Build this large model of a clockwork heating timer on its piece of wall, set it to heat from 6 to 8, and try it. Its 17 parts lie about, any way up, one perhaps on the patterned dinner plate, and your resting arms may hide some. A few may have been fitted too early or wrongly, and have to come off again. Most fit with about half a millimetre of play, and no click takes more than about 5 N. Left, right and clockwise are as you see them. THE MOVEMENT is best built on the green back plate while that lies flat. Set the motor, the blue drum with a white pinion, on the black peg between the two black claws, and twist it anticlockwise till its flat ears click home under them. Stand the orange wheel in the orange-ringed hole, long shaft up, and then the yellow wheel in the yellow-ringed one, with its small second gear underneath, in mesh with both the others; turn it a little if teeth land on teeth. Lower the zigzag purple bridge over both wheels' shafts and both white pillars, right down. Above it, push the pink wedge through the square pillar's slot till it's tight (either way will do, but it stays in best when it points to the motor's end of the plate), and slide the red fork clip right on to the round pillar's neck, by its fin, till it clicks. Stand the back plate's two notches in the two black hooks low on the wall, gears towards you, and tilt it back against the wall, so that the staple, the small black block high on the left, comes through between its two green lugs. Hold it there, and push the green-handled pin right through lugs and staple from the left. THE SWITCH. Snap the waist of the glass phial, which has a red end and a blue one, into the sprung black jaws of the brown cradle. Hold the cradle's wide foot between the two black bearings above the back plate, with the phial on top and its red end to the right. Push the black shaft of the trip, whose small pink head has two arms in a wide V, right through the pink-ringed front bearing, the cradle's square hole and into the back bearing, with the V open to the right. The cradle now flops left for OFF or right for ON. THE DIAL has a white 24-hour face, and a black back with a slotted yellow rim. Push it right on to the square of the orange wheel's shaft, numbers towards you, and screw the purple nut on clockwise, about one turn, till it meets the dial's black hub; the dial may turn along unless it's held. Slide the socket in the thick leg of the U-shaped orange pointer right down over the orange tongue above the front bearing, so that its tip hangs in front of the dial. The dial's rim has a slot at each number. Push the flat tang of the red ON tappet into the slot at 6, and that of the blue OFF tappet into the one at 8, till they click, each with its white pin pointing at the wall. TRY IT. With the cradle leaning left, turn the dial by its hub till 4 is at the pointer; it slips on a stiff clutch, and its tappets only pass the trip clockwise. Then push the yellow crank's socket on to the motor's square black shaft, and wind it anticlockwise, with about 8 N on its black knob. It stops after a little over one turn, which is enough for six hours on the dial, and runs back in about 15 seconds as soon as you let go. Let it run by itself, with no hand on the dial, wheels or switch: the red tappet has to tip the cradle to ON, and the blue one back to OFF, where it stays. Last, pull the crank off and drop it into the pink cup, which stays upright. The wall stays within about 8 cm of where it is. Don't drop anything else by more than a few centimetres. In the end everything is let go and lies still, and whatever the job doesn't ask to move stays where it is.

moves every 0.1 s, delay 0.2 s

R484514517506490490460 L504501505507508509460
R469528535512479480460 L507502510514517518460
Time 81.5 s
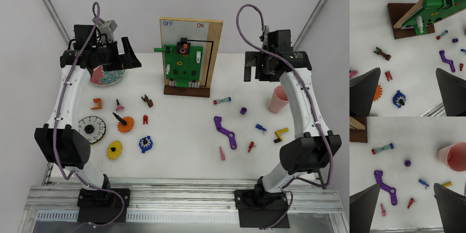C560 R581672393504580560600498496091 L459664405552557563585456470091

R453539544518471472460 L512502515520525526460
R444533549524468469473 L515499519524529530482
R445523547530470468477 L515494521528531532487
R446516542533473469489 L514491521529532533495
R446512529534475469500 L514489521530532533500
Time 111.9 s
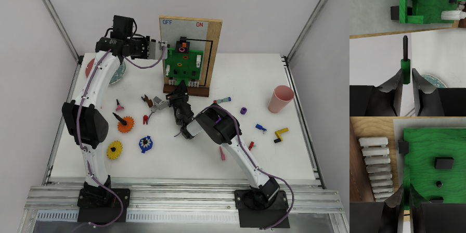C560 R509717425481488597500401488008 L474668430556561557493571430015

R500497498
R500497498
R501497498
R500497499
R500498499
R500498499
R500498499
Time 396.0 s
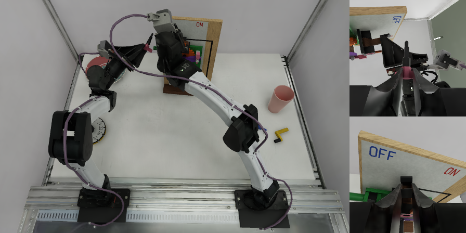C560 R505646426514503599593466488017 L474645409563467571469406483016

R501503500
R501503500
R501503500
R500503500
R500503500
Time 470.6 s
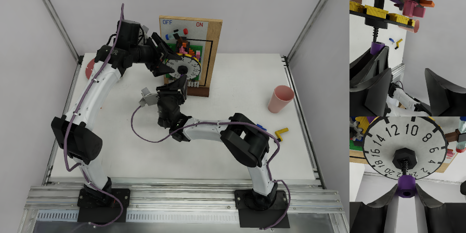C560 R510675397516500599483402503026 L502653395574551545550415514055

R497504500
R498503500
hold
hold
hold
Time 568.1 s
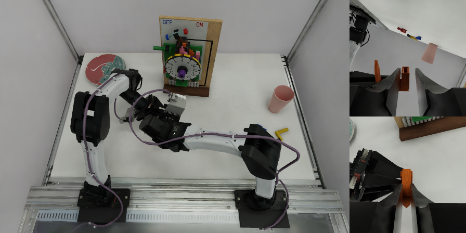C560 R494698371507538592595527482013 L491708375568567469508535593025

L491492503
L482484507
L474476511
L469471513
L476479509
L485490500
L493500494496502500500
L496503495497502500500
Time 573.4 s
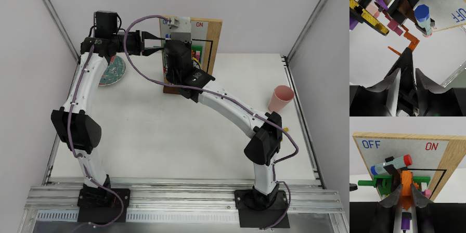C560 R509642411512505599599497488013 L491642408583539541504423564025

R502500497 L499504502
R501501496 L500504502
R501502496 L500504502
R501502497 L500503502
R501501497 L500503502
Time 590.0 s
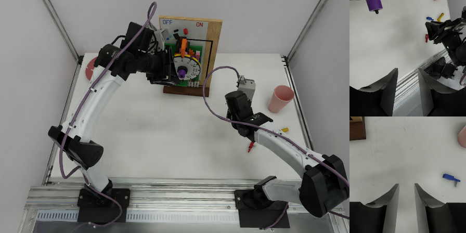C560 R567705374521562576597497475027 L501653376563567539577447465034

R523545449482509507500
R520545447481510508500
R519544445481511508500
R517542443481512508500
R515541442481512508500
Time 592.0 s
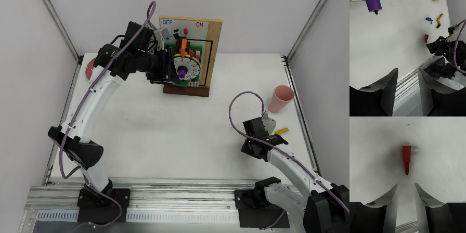C560 R580728342523588542588500453027 L501653376563567539577447465034

R502507504
R504512507
R504515510501500499500
R503512513
R500505516505498500500
R500503516505498500500
R500502515505498500500
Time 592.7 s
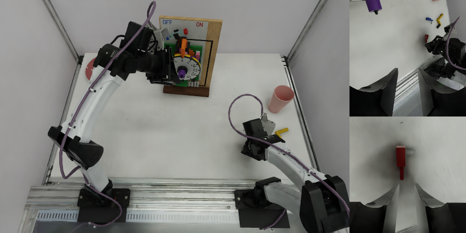C560 R582734342524589538588497452027 L501653376563567539577447465034

R500504513504499500500
R501505512504499500500
R501505512504499500500
R500502511504499500500
R500501509503499500500
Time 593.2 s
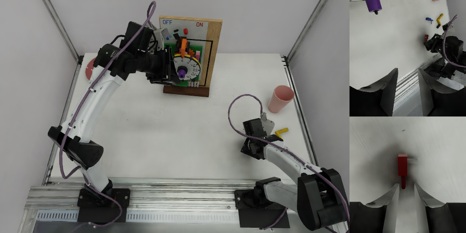C560 R582737344525589539588497452027 L501653376563567539577447465034

R500501506
R500501504
R500501503
R500501502
hold
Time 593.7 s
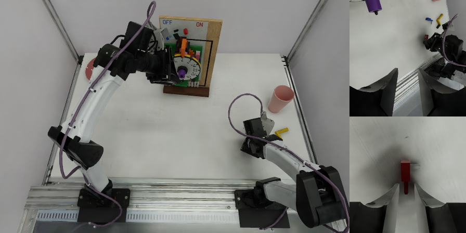C560 R582737346524588541588498452027 L501653376564567539577447465034

hold
hold
hold
R500501499500500500472
R500501499500500500472
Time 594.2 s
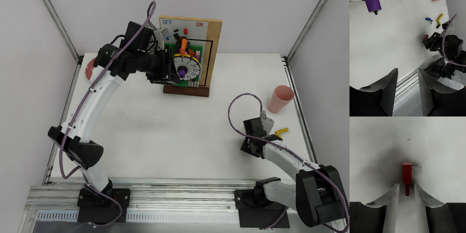C560 R582737347524587542588499452027 L501653376564567539577447465034

R501501498499500500482
R501501497499500500495
R501501497499500500495
R501501497499500500495
R501501497
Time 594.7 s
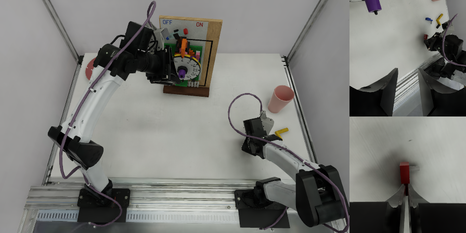C560 R582737347523587543588500453006 L501653376564567539577447465034

R501501497
R501500497
R501501497
R501501497
R501501497
R501501497
R501501497
R501488498
R500476499
R487466513504494504495
R472457532512488508495
R454451551520482513495
R442449558524477516495
R432442562527473518495
R427437564529472519495
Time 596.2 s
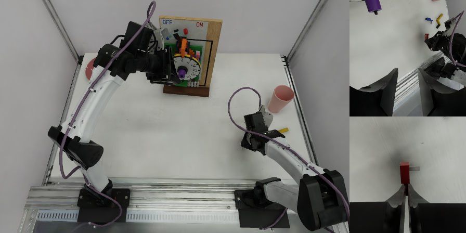C560 R577729351515587548592506460006 L501653376564567539577447465034

R423430559531471519495
R421425555533470519495
R419418547534469519495
R419412542535469519495
R419407534535469519495
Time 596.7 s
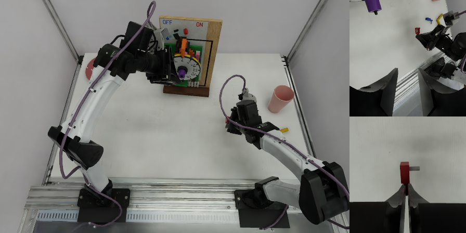C560 R554715368481572567595529495006 L501653376564567539577447465034

R419403527536468519495
R421400517537468519495
R423397509538468519495
R426394499539468519495
R429391492539468519495
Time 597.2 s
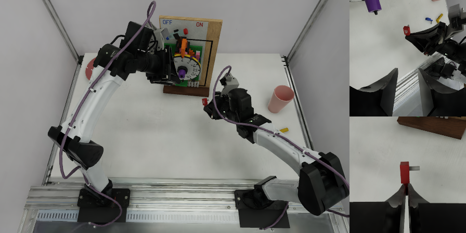C560 R530694377447545572584540537006 L501653376564567539577447465034

R448411492532476516495
R467431494524484512495
R482451495516491509495
R488460497512494507495
R489463497511495507495
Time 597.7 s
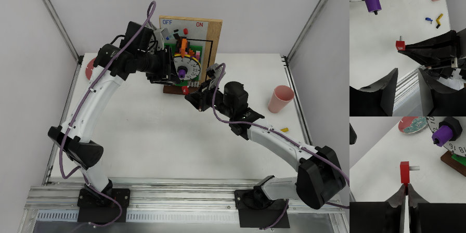C560 R512675377424518562564536568006 L501653376564567539577447465034

R489463498511496507495
R491467498509497506495
R494475498507498504495
R498487498503499502495
R500497499
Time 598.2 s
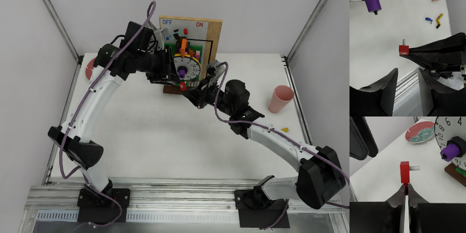C560 R509667377421509560560533573006 L501653376564567539577447465034

hold
hold
hold
hold
hold
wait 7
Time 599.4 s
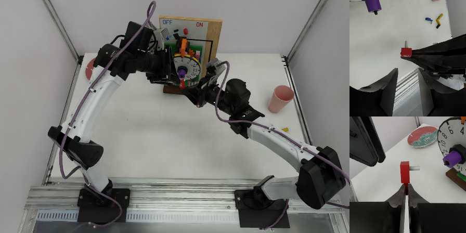C560 R509665376420507560559532574005 L501653376564567539577447465034

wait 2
L506506504
L511510507499500499500
L515514509
L515518511498501499500
L511521511
L510523511497500501500
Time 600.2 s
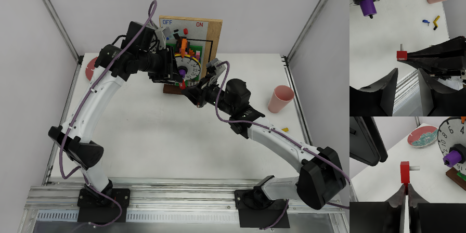C560 R509665376420508560559533574005 L504652377566564540575446463034

L510524510496500502500
L510525510496500502500
L510524510496500502500
L510525510496500502500
L509525510496500503500
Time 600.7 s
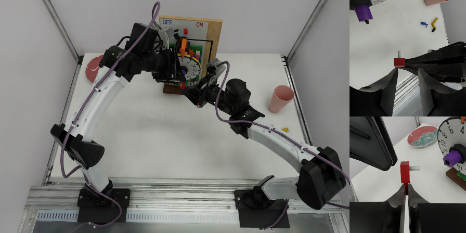C560 R509665376420508560559533574005 L507654378567563540574445462034

L508524508496500503500
L505522507496500503500
L504520506497499503500
L504520506497499503500
L504520506497499503500
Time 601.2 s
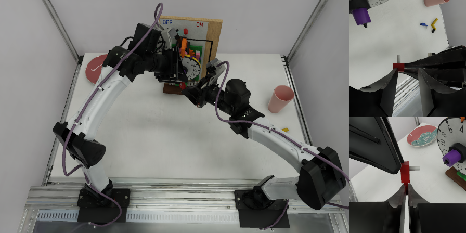C560 R509666376421508560559533574005 L508655379567563539574444462034

R500498500 L503518505497499503500
R499495499 L502515505497500503500
R498493499503499502495 L501512504498500502500
R498491499504498503495 L501510503
R497489498505497503495 L500507502
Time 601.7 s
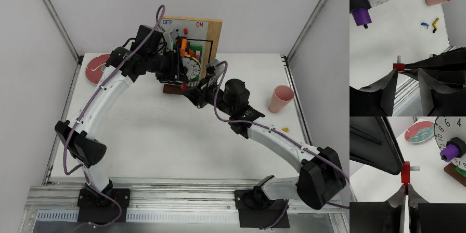C560 R510668377422512562561534571005 L509658380567564539574444463034

R496488498505497503495 L499505502
R496487498505497503495 L499505501
R496487498505497503495 L498505501
R496488498504497503495 L498505501499499502466
R496489497504497503495 L498506500498499502466
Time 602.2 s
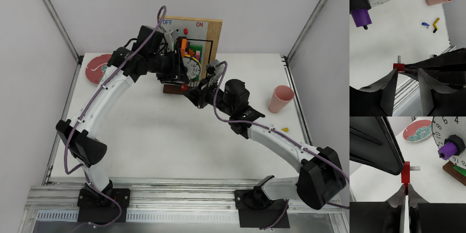C560 R510669377423512562562534571005 L509658380567564538574444463034

R495490496503497503495 L500505498498500501478
R493493494502496502495 L501505497
R494493494502496502495 L500505497
R494494495502496502495 L501505497
R494494495502496502495 L501505497
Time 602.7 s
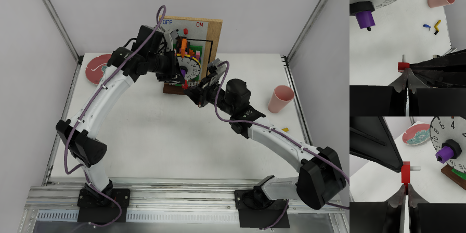C560 R511667378423510563562533571005 L509659381566564540575445464000

R494493494502496502495 L500505497
R494493495502496501495 L500505497
R494493495502497501495 L501505497
R494494495502497501495 L500505497
R494494494501497502495 L500505497
R494493494501496502495 L501505497
R494493494501496502495 L501505497
R494494495502496501495 L496501495498501501540
R494494495502497501495 L492497492498501501540
R494494494502496501495 L488493490498501501535
R497502497 L484489490499500501505
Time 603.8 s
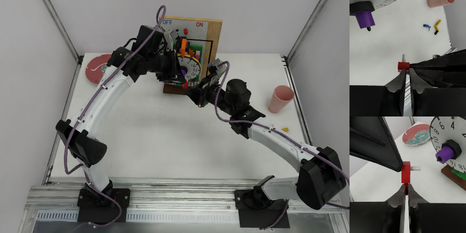C560 R510666378422508562561532573005 L509659381566564539575445464022

R508518507492506495495 L484487490
R512526512489509493495 L486485492
R511528512489509493495 L488484492
R510527511489508493495 L488484492
R509524509490507494495 L488483493
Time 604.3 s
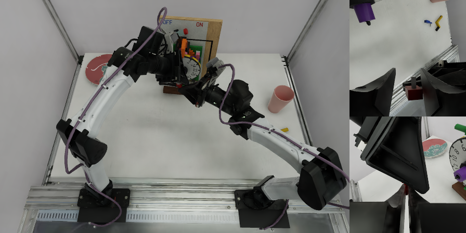C560 R506659373416498554552529581006 L508660380565567537576445465041

R508521507491506495495 L489483493
R506517505493504496495 L490483493
R503513503495502497495 L493484494503501498500
R500508500497500498495 L496486495502501498500
R499505498 L498489497
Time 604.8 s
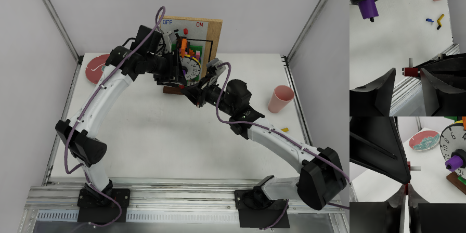C560 R508664376420506560559531575006 L506659379564567537577446466041

R498502498 L500494499
R498500498
R498500498 L501504501
R498500499 L501504501
R498500499 L501504502
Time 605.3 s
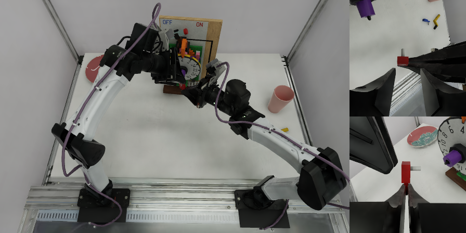C560 R509665376421508560559532574006 L505655378566565537575445464041

R498500499 L501504501
L501504501
L501504502
L500504501
L500504501
L501503501
L501501502
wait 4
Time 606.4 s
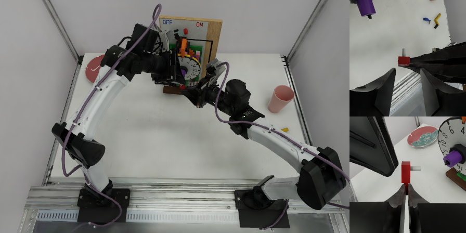C560 R509665376420507560559532574006 L505656377566566537575445464041

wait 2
L502503504499500499500
L504506507498501499500
L506508508
L508509507497501499500
L508507505
L508504503
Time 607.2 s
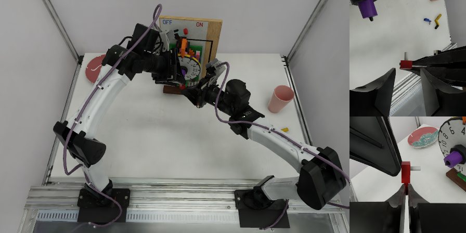C560 R508665376420507560559532574006 L506658379565567536576445465041

L509503503
L510505503
L509506502
L506506501
L505506500
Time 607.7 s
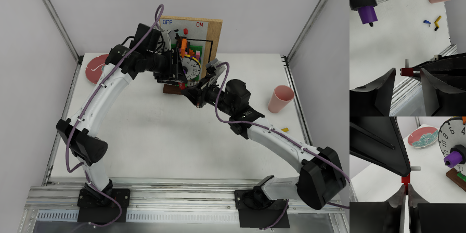C560 R508665376420507560559532574005 L507659381566566537575444465041

L504505499
L504504498
L504505498
L504505498
L504505498
L503504498
L502503498
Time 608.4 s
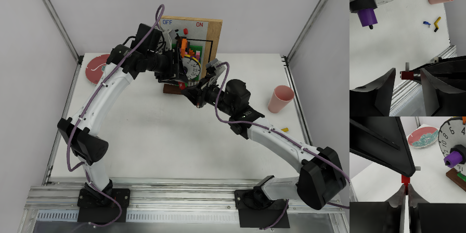C560 R508665376420507560559532574005 L508659382566566536575444465041

L502501498
L501500498
hold
hold
hold
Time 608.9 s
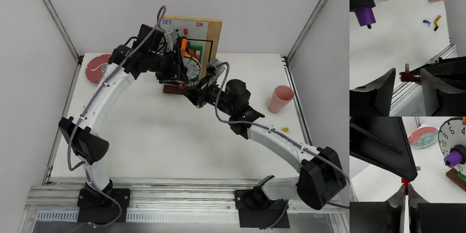C560 R508665376420507560559532574005 L509660381566566535575443465041

hold
L499500500500500500460
L499500500500500500460
L499500500500500500472
L499499500500500500482
L499499500500500500482
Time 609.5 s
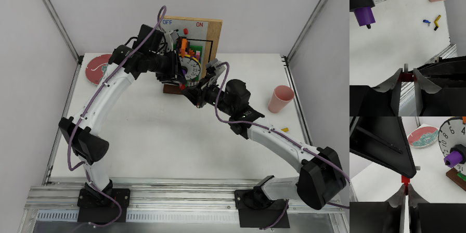C560 R508665376420507560559532574005 L509660381566566535575443465019

L499500500500500500482
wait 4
R500500500500500500521
R500500500500500500521
R500500500500500500518
hold
hold
hold
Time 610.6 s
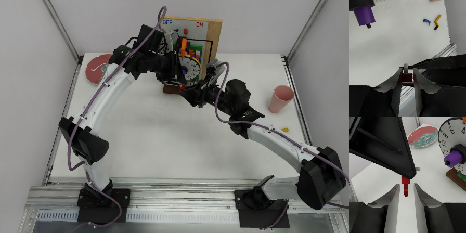C560 R508665376420507560559532574025 L509661381566566535575443465018

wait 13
R511499492 L496491506
R521499484 L493483512501499500490
R534507486497504499500 L485475527506491500490
R544513490494509497500 L476476539510483501490
R553532504487518494500 L465480545513474502490
R559554514480526491500 L459476552516467500490
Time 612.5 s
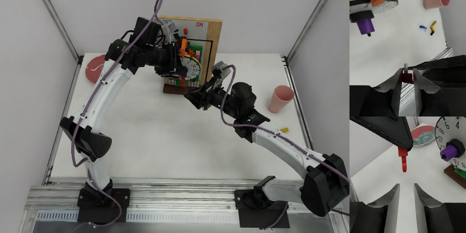C560 R516665373422506563561532572025 L506653386567562542575443465018

R567570518475532489500 L461471557519465498490
R574576517473536488500 L463468558521465496490
R579573509474537488500 L478482560519471495490
R582567501476538488500 L491502562516476495490
R583564491477538488500 L497507548511484496490
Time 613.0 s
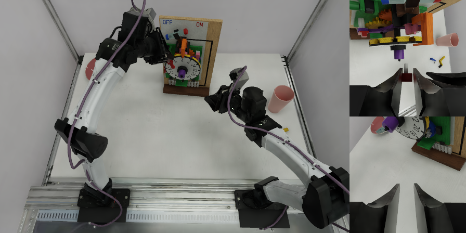C560 R536682379445528579582537544025 L496649402549555568583448482018

R584562484477538487500 L498503534508489498490
R584561475477538486500 L498497522506492498490
R584559468477537485500 L496496516505494499490
R582557458477537485500 L496499513503495499490
R580553451477536484500 L497501511502495500490
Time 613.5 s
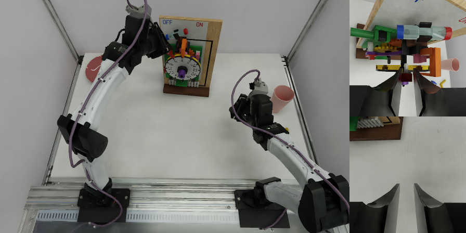C560 R567705376491556582595528491025 L496650413541546579584446487018

R574548449478534484500 L497503509501496500490
R568545449479531485500 L497505507500497501490
R555543469484522488500 L499506504
R543542487488515491500 L499505502
R527530497492508494500 L499503500
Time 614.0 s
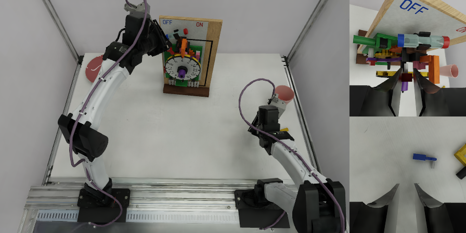C560 R590720364526571566589510455025 L495649415538543582584446489018

R515515500497504495500
R509501500501502496500
R507498499502501496500
R507500495500502496500 L501499498
R507502493499502496500 L501499498
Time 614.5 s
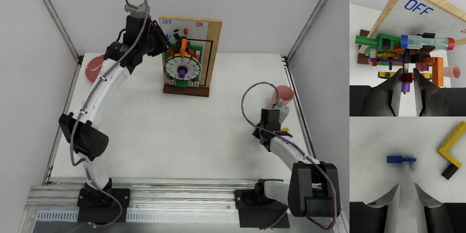C560 R597729363533575558585504447025 L495650416537544582584447490018

R506502493498502497500
R505500495499501497500
R503499497 L501499498
R502500497
R501501498
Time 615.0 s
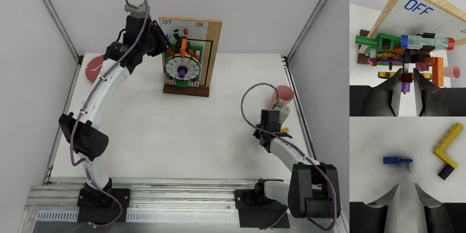C560 R598729362536574557584501446025 L495650416537544582584447490018

R500502498
R500503498
R500503498
R499502498
R499502499
R499502499
hold
